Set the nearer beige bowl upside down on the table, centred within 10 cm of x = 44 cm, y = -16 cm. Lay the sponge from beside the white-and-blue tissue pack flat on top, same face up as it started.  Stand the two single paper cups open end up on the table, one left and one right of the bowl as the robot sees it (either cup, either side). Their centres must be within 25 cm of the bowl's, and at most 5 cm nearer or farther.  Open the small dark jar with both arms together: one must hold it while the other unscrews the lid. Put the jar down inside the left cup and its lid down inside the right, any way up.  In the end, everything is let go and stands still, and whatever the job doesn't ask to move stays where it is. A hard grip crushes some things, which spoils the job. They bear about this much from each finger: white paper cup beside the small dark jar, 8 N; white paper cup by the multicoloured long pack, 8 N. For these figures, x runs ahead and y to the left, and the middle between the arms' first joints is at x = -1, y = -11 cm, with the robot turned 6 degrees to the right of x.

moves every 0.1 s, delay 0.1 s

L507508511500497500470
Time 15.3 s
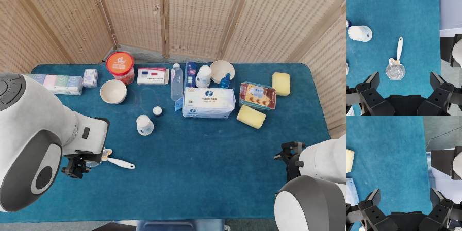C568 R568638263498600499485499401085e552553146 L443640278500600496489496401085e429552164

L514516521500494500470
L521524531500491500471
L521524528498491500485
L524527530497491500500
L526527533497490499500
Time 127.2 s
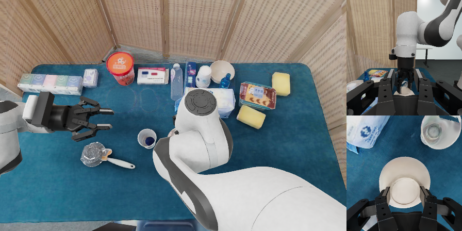C568 R509683301496600502556504417050e545551210 L454636302600499499499500400034e419551226

R498531509498499496490
R497524509500499497490
R497520509
R497518508
R497518507
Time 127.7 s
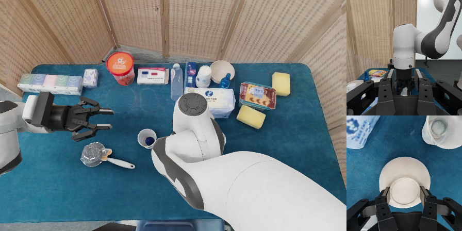C568 R509694301498600499555500417050e542555219 L453636302600499499499500400034e419551226

R497518507
R497517507
R496517507
R496517507
R496516507
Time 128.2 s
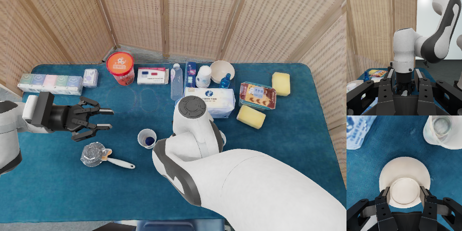C568 R509698301498600499555500417050e541557221 L453636302600499499499500400034e419551226

R496513507
R496510507
R496508507
R496507507
R496506506
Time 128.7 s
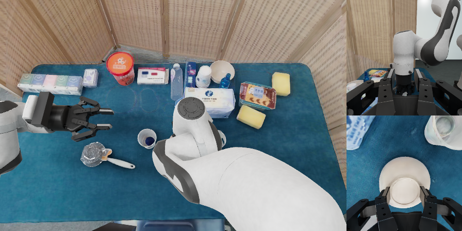C568 R509700302499600500556500417050e540558223 L453636302600499499499500400034e419551226

R497505504
R499503502
hold
R502501499
R502501499
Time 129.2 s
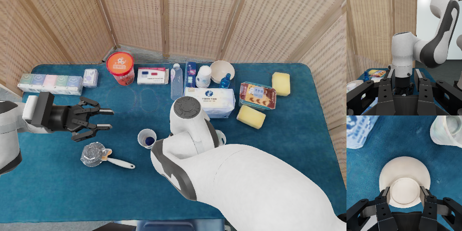C568 R508701303500600500556500417050e539559224 L454636302600499499499500400034e419551226

R502501499
R502501499
R502501499
R502501499
R501501498
R501501498
R501501498
R501501498500500500522
R501501498500500500522
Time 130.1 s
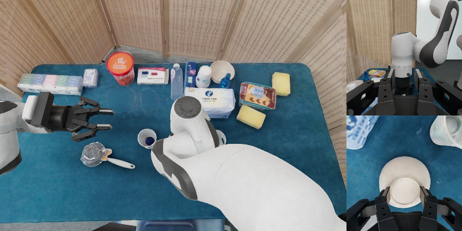C568 R508701303500600500556500417050e539559224 L454636302600499499499500400034e419551226

R501501498500500500522
R500500499500500500514
R499497501
R498495501
R498495501
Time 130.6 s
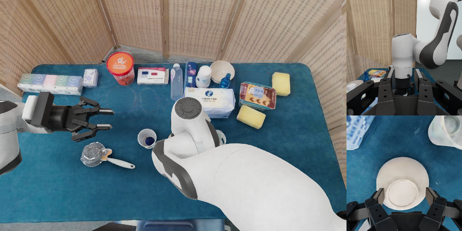C568 R509702302500600500556499417072e539559225 L454636302600499499499500400034e419551226

R498495501
R498496500
R499496500
R499496500
R499496500
R502473501
R505452501500502500500
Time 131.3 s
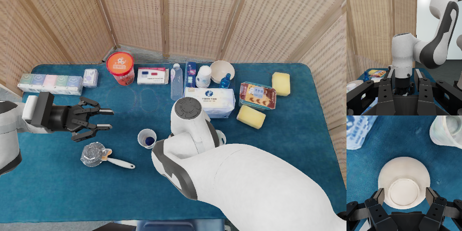C568 R508701303500600500556501417072e540559224 L454636302600499499499500400034e419551226

R519449504499507500460
R532453508499512500460
R542466509499515499460
R548483510498517499460
R549494510498518499471
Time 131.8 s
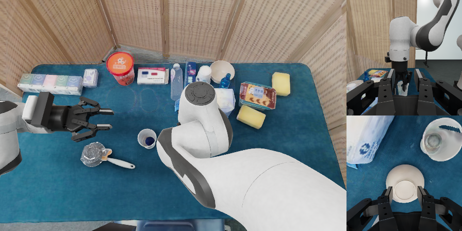C568 R515685307500600502547502412038e545553216 L454636302600499499499500400034e419551226

R547500510498518500483
R546501511498519500495
R545500512498519500500
R543498513498519501500
R542498514498519501500
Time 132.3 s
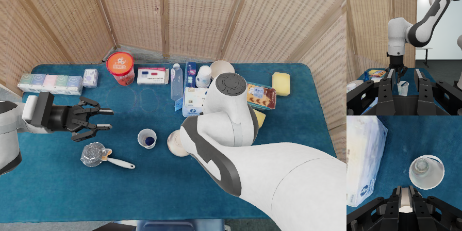C568 R534683312501600502526502403014e549553216 L454636302600499499499500400034e419551226

R542498515498519501500
R541499515498519502500
R541501517497519502500
R541502518497520502500
R539504519497520503500
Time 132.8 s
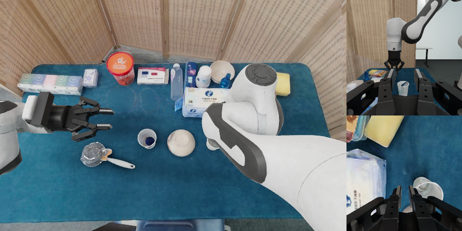C568 R551680317502600502504502400014e553553217 L454636302600500499499500400034e419551226

R539506520498520503500
R539507520498520503500
R539507520498520503500
R539509521498520503500
R540511522498520503500
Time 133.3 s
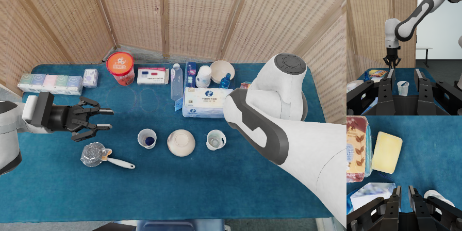C568 R568678322503600502480502402014e556554220 L454636302600500499499500400034e419551226

R539513522498520504500
R533526520498517504500
R526536517498514503500
R519542515498511503500
R510536513499508503500
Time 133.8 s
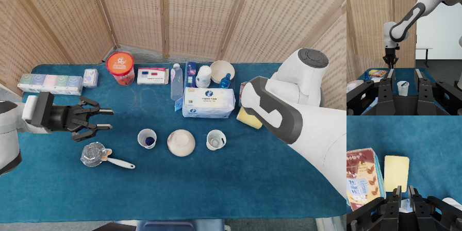C568 R583682327502600500461501408014e558558227 L454636302600500499499500400034e419551226

R504533512500506502500
R501529510500504502500
R499526509501503503500
R498524508501503503500
R497523508501502503500
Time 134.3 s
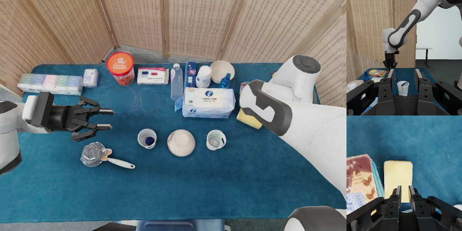C568 R585691328503600499457500410014e558563233 L454636302600500499499500400034e419551226

R497521508501502503500
R497521508501502503500
R498520508501502503500
R498520508501502503500
R498518508501502503500
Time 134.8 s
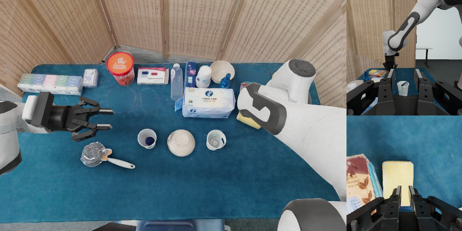C568 R585695328503600499457501410014e558564235 L454636302600500499499500400034e419551226

R498515507501501503500
R498513507501501503500
R498511507501501503500
R498510507501502503500
R498510507501502504500
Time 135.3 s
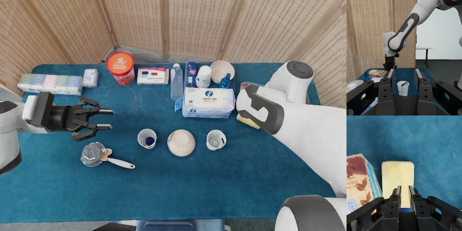C568 R585696328503600499457501410014e558566236 L454636302600500499499500400034e419551226

R499510506500501503500
R500508505
R501505503
hold
R499498500
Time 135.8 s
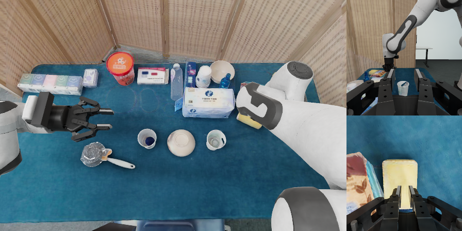C568 R585700330500600500455500411014e558568239 L454636302600500499499500400034e419551226

R499496499
R499496498
R499497497
R499497497
R499497497
R499497497
R499497497
R499497497
R499507496
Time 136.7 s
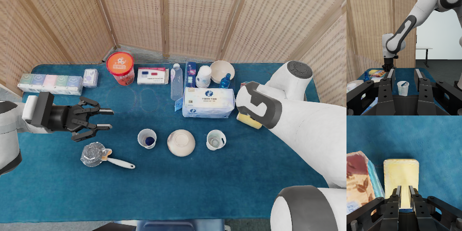C568 R585700331500600500455500410014e558568239 L454636302600500499499500400034e419551226

R499517496500501500500
R499523496
R500526498
R501523501
R502518503
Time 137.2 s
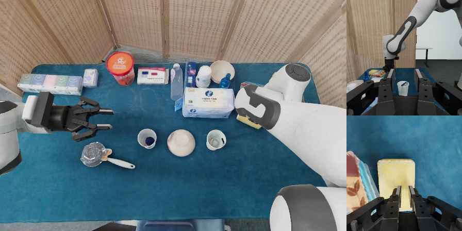C568 R584702329499600498455498411014e558568239 L454636302600500499499500400034e419551226

R503513504
R503510504
R502509499
R501509493
R499507487
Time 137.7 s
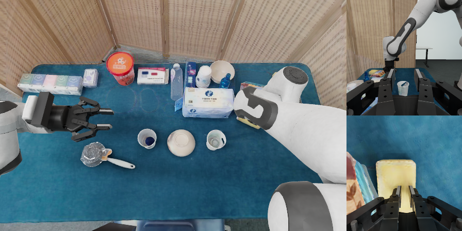C568 R584705329500600499455499411014e558570241 L454636302600500499499500400034e419551226

R498505483
R496503480
R495502475
R494501470
R493501468
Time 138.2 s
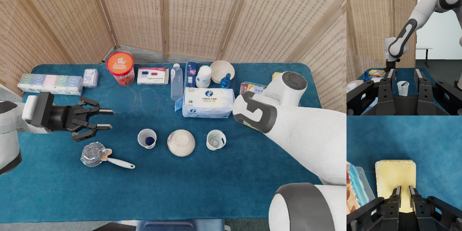C568 R584706327501600501455501411014e558569240 L454636302600500499499500400034e419551226

R492502466
R491502467
R491502467
R491502467
R491502467
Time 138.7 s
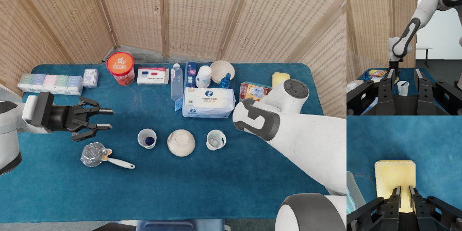C568 R583706320500600501454501411014e558566236 L454636302600500499499500400034e419551226

R490502467
R491502473
R492502478
R494502483
R495502486
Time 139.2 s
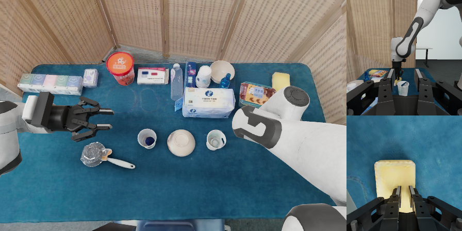C568 R582706315500600501454501411014e558563234 L454636302600500499499500400034e419551226

R495492487
R495482489
R498482495499500500540
R502484502499501499540
R505487505499501499540
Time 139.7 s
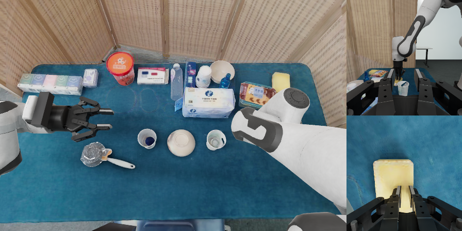C568 R580704312499600500455500411020e558562232 L454636302600499499499500400034e419551226

R507490508499501499540
R507492511499501499540
R508492513499501498537
R508492516500501498525
R509493517499501498513
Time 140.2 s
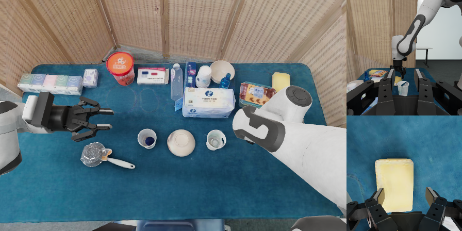C568 R580702313499600501454500411083e558561231 L454636302600499499499500400034e419551226

R510494517
R509496515
R509498513
R509499511
R509500510
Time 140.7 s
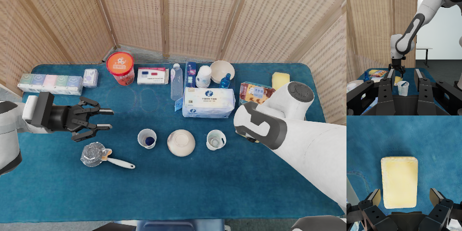C568 R581701315498600501454500411085e558561231 L454636302600499499499500400034e419551226

R509501510
R508501509
R506502506
R503502503
hold
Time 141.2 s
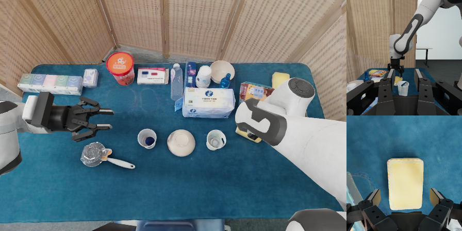C568 R583701318500600500454500411085e558562232 L454636302600499499499500400034e419551226

hold
R499498499
R499497499
R500497499
R500498498
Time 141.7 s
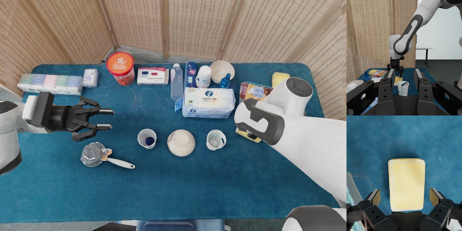C568 R583702318501600499454500411085e558563233 L454636302600499499499500400034e419551226

R500498498
R499498498
R499498498
R499498498
R499506497
R499514496
R499522496
R499529497
R499530500
R499529502
R498522504
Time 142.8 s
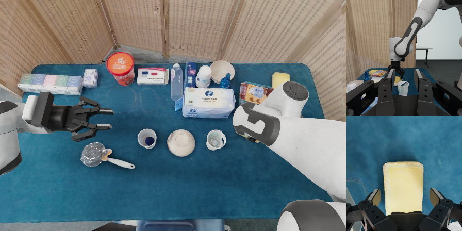C568 R583706316501600498454499411085e558564235 L454636302600499499499500400034e419551226

R499515505503501502500
R499510506503501502500
R499507506503501502500
R498507506503501502475
R498507506503501503475
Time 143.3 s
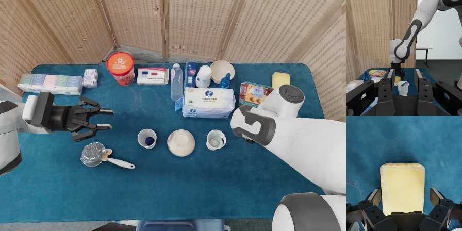C568 R583709316502600498454499411085e558566237 L454636302600499499499500400034e419551226

R498507504502501503475
R500506502501500502489
R500505502
R500503502
R499502502
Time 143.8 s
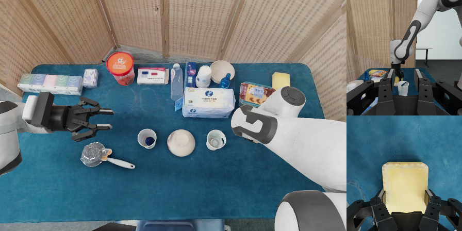C568 R583711316500600500453500412060e559567238 L454636302600499499499500400034e419551226

R499500502
R499499502
hold
hold
hold
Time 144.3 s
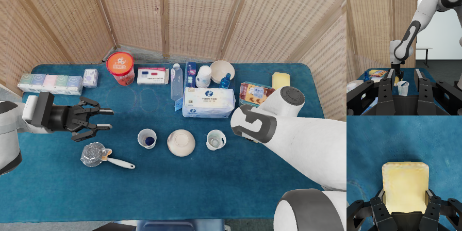C568 R583711317500600500454500411060e559567238 L454636302600499499499500400034e419551226

hold
R500483499
R500466499
R500443498
R500423495
R493413490
R494431487
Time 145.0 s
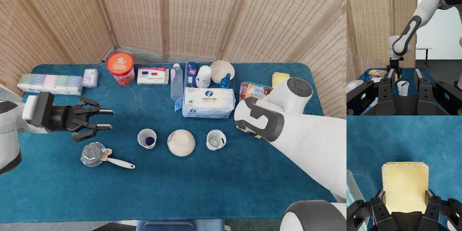C568 R582700320498600501454500411060e558563233 L454636302600499499499500400034e419551226

R487436483
R477458478498501497500
R467473474498501496500
R460483473498501496500
R470490475498501496500
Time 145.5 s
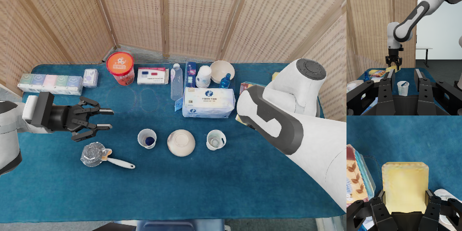C568 R573681320497600501454500411060e557555221 L454636302600499499499500400034e419551226

R470492475498501497500
R470492476499501497500
R465492476499501497500
R473491479500501496500
R471491479500500496500
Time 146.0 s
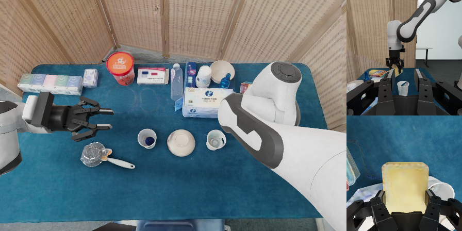C568 R558681316497600499454498411060e554553218 L454636302600499499499500400034e419551226

R469491479501501496500
R464491478501501496500
R474491481501501496500
R472491481501500496500
R471492481501500496500
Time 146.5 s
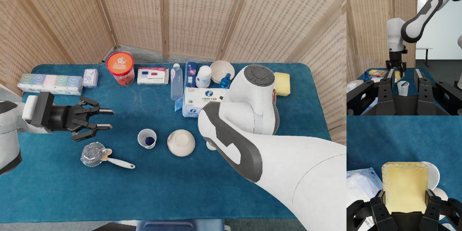C568 R543681313497600498454497411060e551552216 L454636302600499499499500400034e419551226

R467492480502501496500
R476492482502501496500
R474492482502501496500
R473492482502501496500
R468492481502501496500
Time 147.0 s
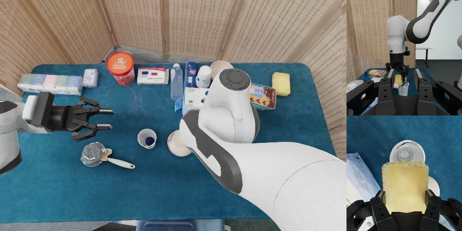C568 R529681310497600498454497411060e548552215 L454636302600499499499500400034e419551226

R476492483502500496500
R475494484502500496500
R475496485502501496500
R475498486502501496500
R478499488502501496500
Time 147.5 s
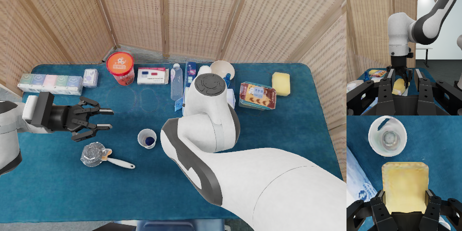C568 R515681306497600498454496411060e546552214 L454636302600499499499500400034e419551226

R487506491503500496500
R496512494503500496500
R503516496502501496500
R506518497502501496500
R505515497502501496500
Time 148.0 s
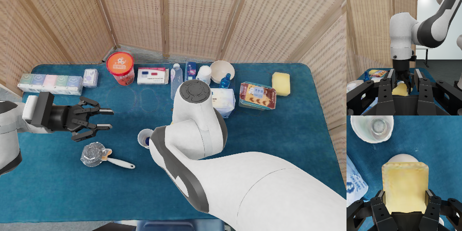C568 R508684304497600498454497411060e543553215 L454636302600499499499500400034e419551226

R504512497502501496500
R503510496502501496500
R502509496502501496500
R502508496502501496500
R503506497502500496500
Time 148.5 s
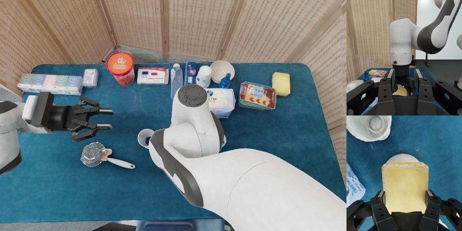C568 R507689304497600498454497411060e542554217 L454636302600499499499500400034e419551226

R505503497502500497500
R506501498502500497500
R506500498502500497500
R506499498502500497500
R506499497502500497500
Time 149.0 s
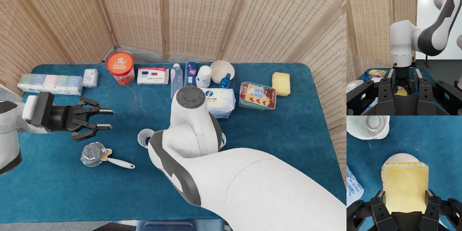C568 R507690304497600498454497411060e541555218 L454636302600499499499500400034e419551226

R506500497501500497500
R505499497
R503498497
R502497498
R502497499
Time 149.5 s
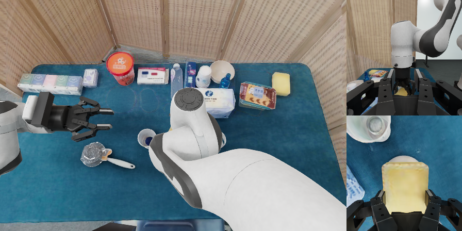C568 R508691303500600499454499411060e541555218 L454636302600499499499500400034e419551226

R501497499
R501496499
R501497499
R501497499
R501498499
hold
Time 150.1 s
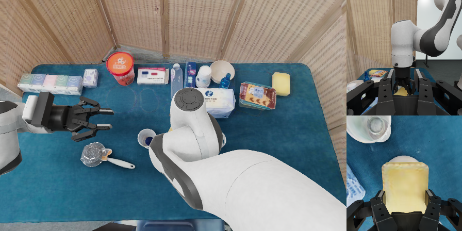C568 R508690303500600500454500411060e542555218 L454636302600499499499500400034e419551226

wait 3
R501507500
R501511500
R500515500
R499517502
R498517504
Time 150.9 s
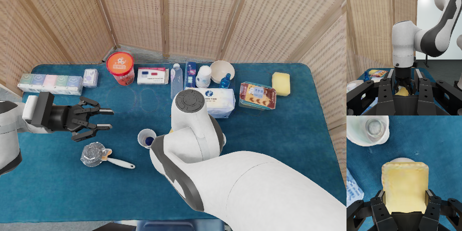C568 R509691302500600499454499411060e542555217 L454636302600499499499500400034e419551226

R498518505
R497519506
R497520506
R497519506
R497516506
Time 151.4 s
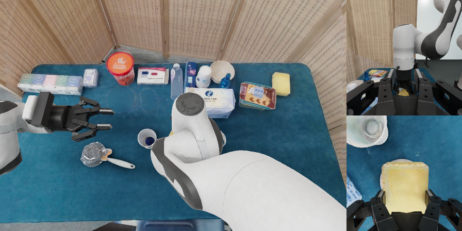C568 R509694301500600499454499411060e541555219 L454636302600499499499500400034e419551226

R497513506
R496511507
R496509507
R496509506
R497507505
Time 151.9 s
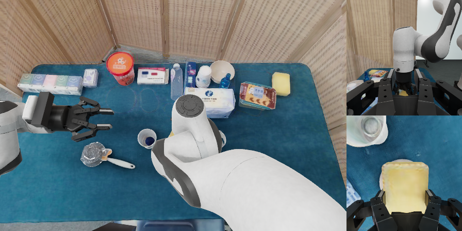C568 R509696302500600500454500411060e540556220 L454636302600499499499500400034e419551226

R497504505
R497501504
R498499502
hold
hold
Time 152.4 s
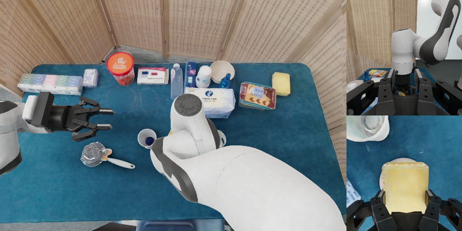C568 R508698303500600500454500411060e539558222 L454636302600499499499500400034e419551226

R500499498
R500499498
R500499498
R500499498
R500499498
R500499498
R500499498
R500499498500500500525
R500499498500501500525
R500499498500501500525
R500499498500501500514
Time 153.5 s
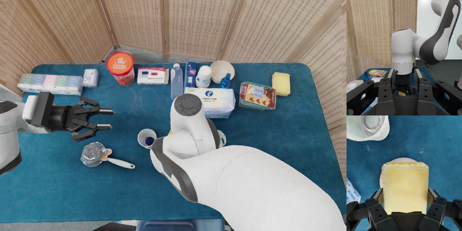C568 R508698303500600500454500411077e539558222 L454636302600499499499500400034e419551226

R500499498
R500499498
R500499498
R500499498
hold
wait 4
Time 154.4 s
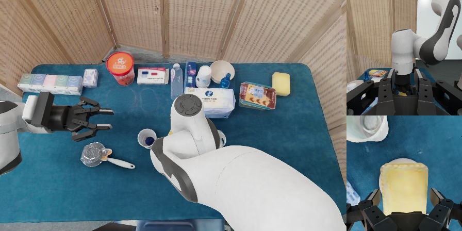C568 R508698303500600500453500412085e540557222 L454636302600499499499500400034e419551226

hold
R500484500
R501471500
R502450500
R504434499
R519432495
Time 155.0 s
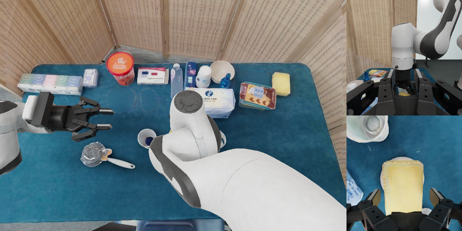C568 R507690303500600499453499412085e542555217 L454636302600499499499500400034e419551226

R534436491
R547455488
R555474485
R557487484500497498500
R543496489500497497500
